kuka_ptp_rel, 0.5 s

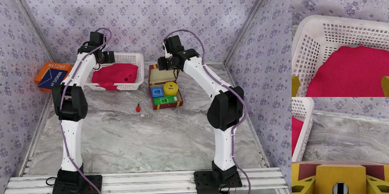R joints 23 121 116 -45 9 11, 523 -110 215, 65 11 -76, 15 -99 -1, 46. L joints -10 134 129 -44 -9 -13, 606 241 180, 66 6 -75, 12 -99 2, 93. Camera -122 35 848, 57 -4 -82, -4 -100 2

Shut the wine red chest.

R: PTP_REL {A1 3.33, A2 -18.38, A3 -34.38, A4 22.58, A5 3.40, A6 1.36}
R: GRIP(44.3)
L: GRIP(93.0)
